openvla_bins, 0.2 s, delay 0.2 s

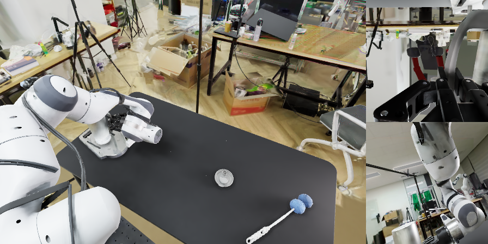R -389 -24 1125, -81 -27 52, -57 56 -60, 12. Camera 901, 0 -71 -70

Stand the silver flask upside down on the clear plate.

128 128 128 128 128 128 0
